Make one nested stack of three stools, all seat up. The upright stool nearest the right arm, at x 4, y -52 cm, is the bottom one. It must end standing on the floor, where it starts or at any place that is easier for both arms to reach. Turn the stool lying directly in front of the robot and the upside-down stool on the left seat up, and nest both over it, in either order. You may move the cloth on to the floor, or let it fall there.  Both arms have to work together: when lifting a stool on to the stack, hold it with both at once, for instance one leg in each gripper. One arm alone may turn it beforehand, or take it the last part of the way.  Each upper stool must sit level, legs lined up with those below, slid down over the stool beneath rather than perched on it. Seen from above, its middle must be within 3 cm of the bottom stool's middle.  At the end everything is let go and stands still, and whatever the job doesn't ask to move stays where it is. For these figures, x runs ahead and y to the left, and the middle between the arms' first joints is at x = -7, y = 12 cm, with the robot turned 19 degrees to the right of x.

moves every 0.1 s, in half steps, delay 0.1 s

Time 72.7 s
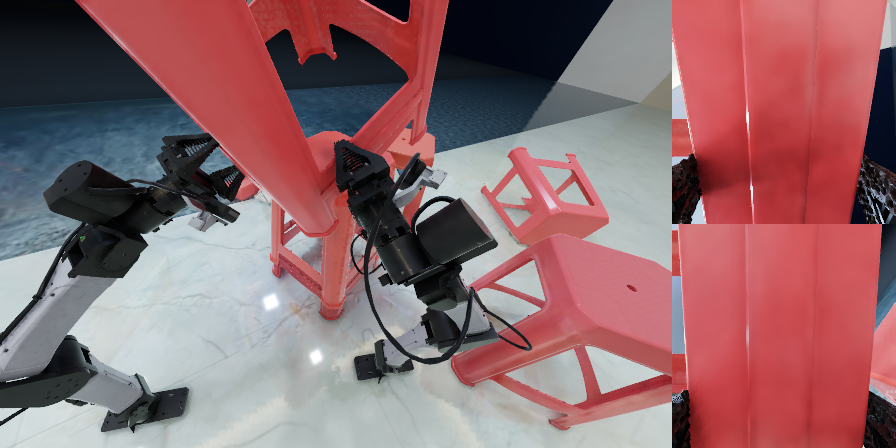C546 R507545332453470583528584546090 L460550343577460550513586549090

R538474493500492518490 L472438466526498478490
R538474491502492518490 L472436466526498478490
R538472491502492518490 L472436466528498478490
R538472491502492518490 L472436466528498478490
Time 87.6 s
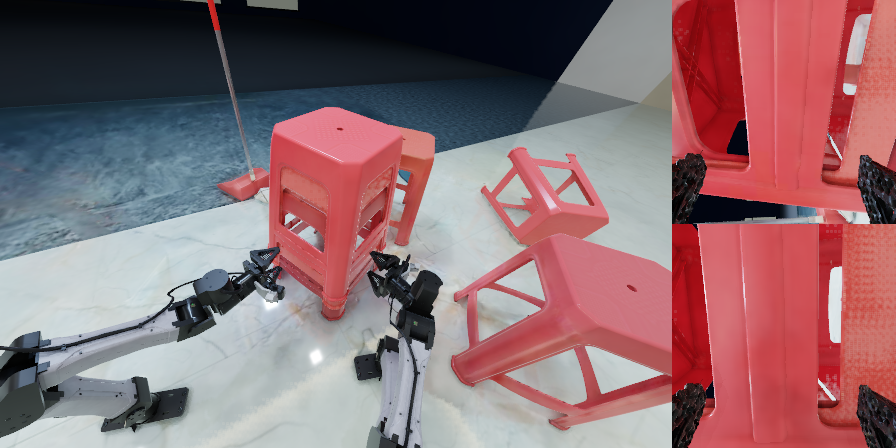C546 R539645352441515579506599486094 L468641350562506578495600495094

R492500484 L476504496492490494500
R492500484 L476500496492490494500
R492500484 L476498498492490494500
R490500484 L476498498492490494500
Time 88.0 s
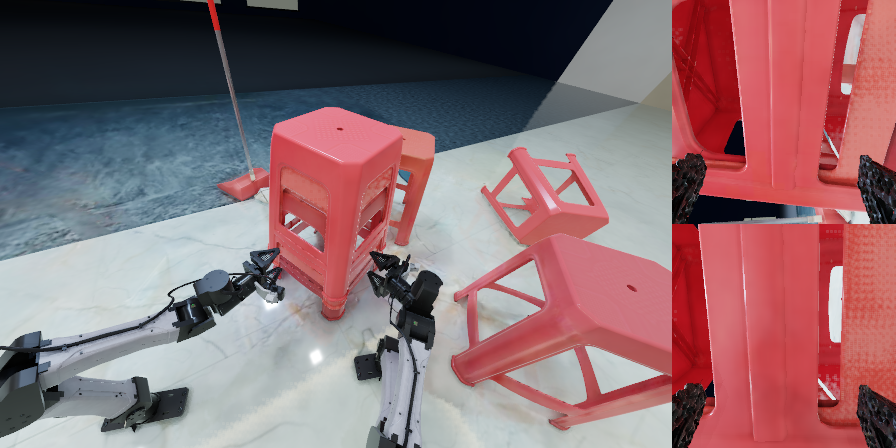C546 R539645352441515579507599486094 L468641350562507578495600495094

R490500486 L476498498492490494500
R492502488 L476498498492490494500
R494504492 L478498496492490494500
R494504492 L480500498492490494500
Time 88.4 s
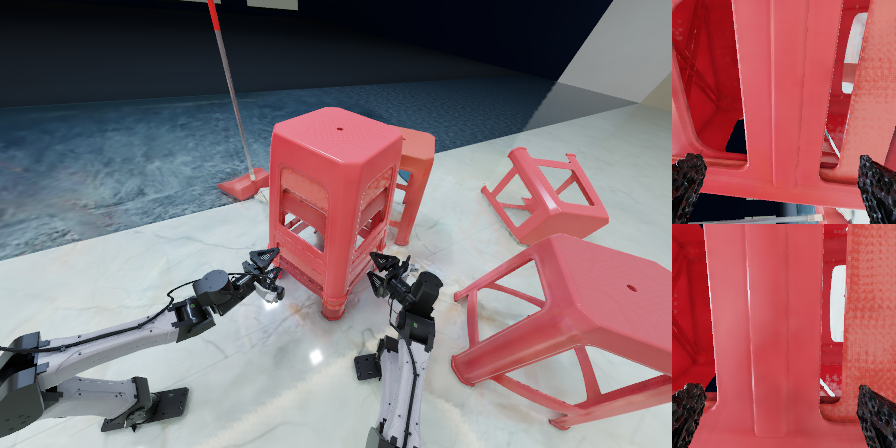C546 R539644351441514579507599487094 L467641350561507579495600495094

R494504492 L486508498492494496500
R494504492 L492514500490496498500
R494504492 L494514500492496498500
R494504492 L494512500492496496500
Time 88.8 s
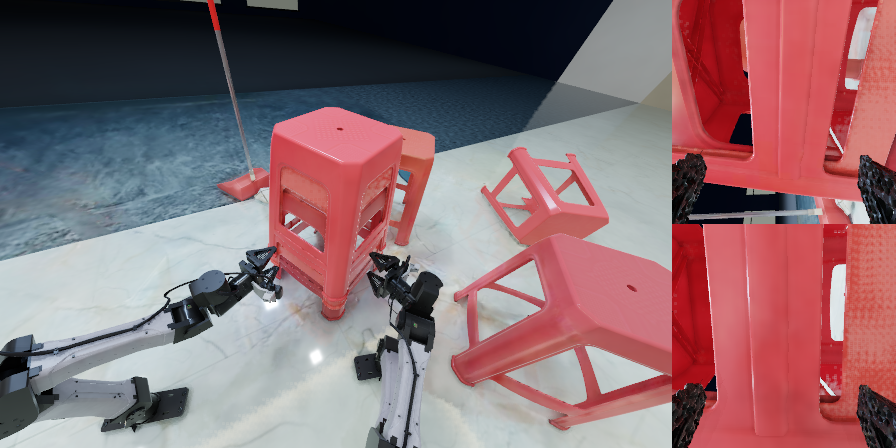C546 R539644351440514579507599487094 L466640350560506580496600495094

R496504494 L494510500492496496500
R498506498 L494510500492496496500
R498506500 L494510498492496496500
R498506500 L494510498492496496500
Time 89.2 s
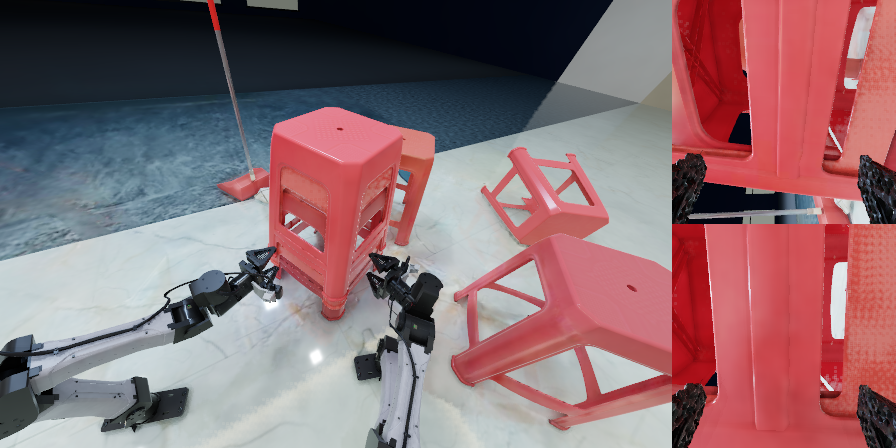C546 R538644350440514579507599488094 L466640350560506580497600495094

R500506500 L496510498492498498500
R500506500 L496510498494498498500
R500506500 L496510498494498498500
R500506500 L496508498494498496500
R500506500 L496508498494498496500
R500506500 L496508498494498498500
R500506500 L496508498494498496500
R500506500 L496508498494498496500
R500506500 L496508498494498496500
R500504500 L496508498494498496500
R500504500 L496506500494498496500
R500504500 L496504500494498496500
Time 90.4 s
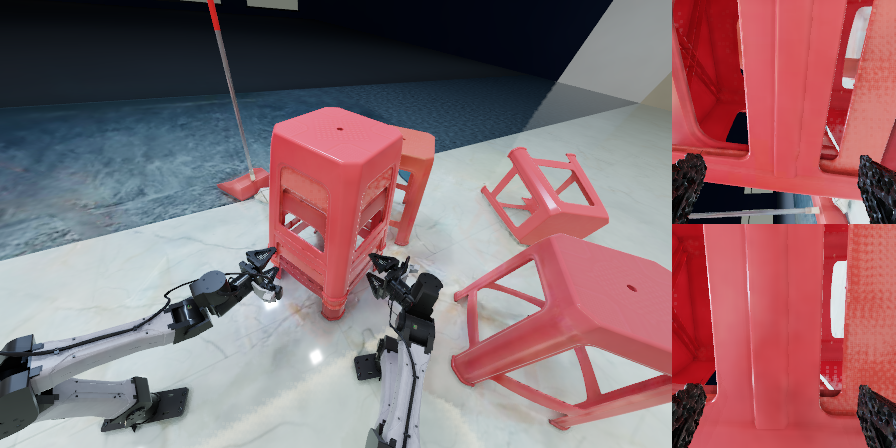C546 R538644350439514578507599487094 L466641350559507580497600494094

L496502500
L496502500
L496502500
L496502500
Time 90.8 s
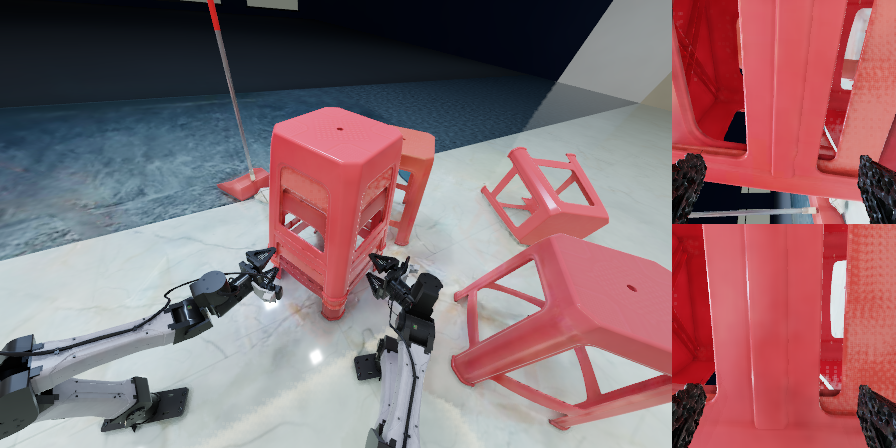C546 R538645350439514578507599487094 L466641350559507580498600493094

L496502500
L496502500
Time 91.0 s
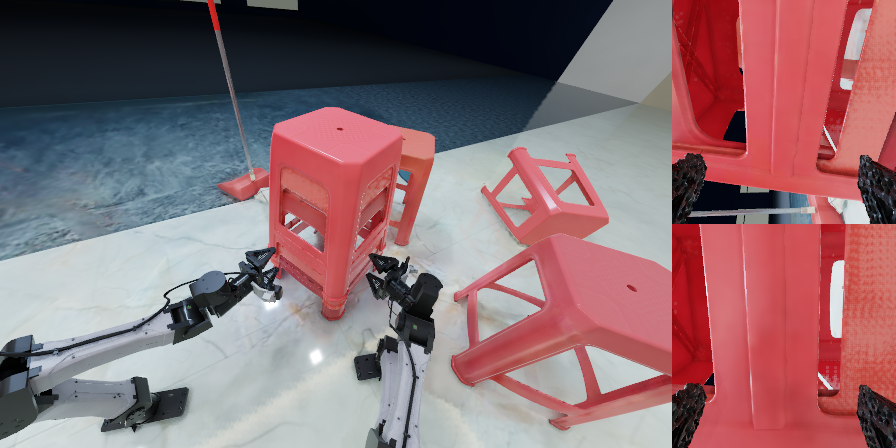C546 R538645350439514578507599487094 L465641350559507580498600492094

done
